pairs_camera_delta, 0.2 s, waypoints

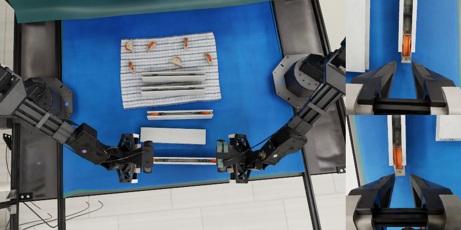R 173 152 907, -42 19 89, 3 -98 22, 21. L -103 150 907, 44 19 88, 0 98 -21, 22. Camera 959, -1 -21 -98

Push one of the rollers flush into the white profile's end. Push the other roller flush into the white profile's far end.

R: position x=+14 y=+1 z=+4 rotation rx=+0.8 ry=-1.6 rz=-0.6 grip=-20 | L: position x=-14 y=+1 z=+7 rotation rx=+0.9 ry=+0.8 rz=+0.5 grip=-21
